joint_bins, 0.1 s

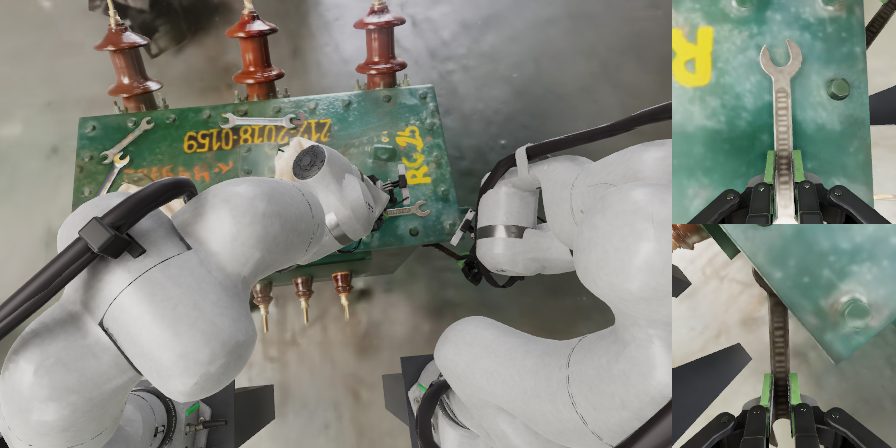R joints -56 11 39 -165 83 170 -153, 281 -385 -15, 18 25 -95, 81 -59 0, 17. L joints -53 34 2 -117 -69 162 102, 408 -197 15, 3 -46 -89, -100 -6 0, 17. Camera 62 -59 966, 32 -3 -95, -8 -100 0

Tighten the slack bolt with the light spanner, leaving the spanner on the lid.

128 128 128 128 128 128 128 0 127 126 129 127 131 127 125 0
